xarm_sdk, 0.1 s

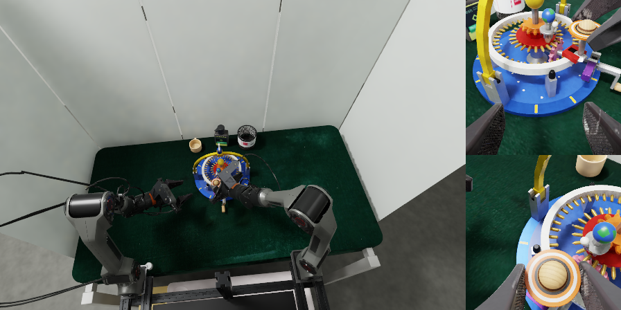R 314 -3 117, 57 52 -64, 67 -74 0, 42. L 303 129 110, 47 -78 -42, -86 -51 0, 63. Camera -141 -42 1051, 53 -3 -85, -8 -100 -1
right.set_servo_cartesian([313.6, -2.8, 117.3, -179.7, -50.4, 42.0])
right.set_gripper_position(357)
left.set_servo_cartesian([303.4, 128.9, 110.2, -179.4, -65.1, -59.7])
left.set_gripper_position(540)

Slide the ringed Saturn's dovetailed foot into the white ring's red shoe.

right.set_servo_cartesian([318.8, -3.9, 117.1, -179.5, -50.1, 42.1])
right.set_gripper_position(266)
left.set_servo_cartesian([303.5, 128.9, 110.3, -179.5, -65.1, -59.8])
left.set_gripper_position(552)
